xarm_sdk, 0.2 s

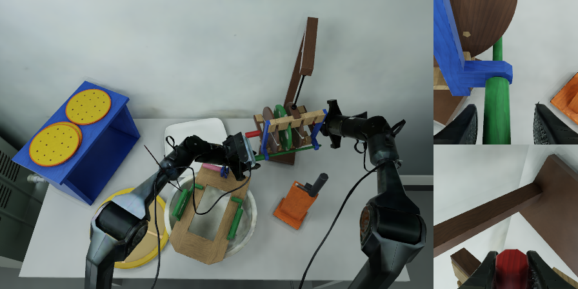R 531 -311 192, 63 38 -68, -67 -16 -72, 17. L 407 -104 168, 16 -81 -56, -98 -19 -1, 35. Camera -2 -11 944, 51 2 -86, 0 -100 -2
right.set_servo_cartesian([530.7, -311.1, 192.2, -133.3, 8.7, -67.4])
right.set_gripper_position(145)
left.set_servo_cartesian([407.2, -104.5, 167.9, -179.4, -56.1, -79.4])
left.set_gripper_position(301)

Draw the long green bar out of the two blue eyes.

right.set_servo_cartesian([530.7, -311.2, 192.2, -133.2, 8.7, -67.4])
right.set_gripper_position(0)
left.set_servo_cartesian([411.0, -105.4, 164.9, -179.1, -56.2, -79.3])
left.set_gripper_position(304)
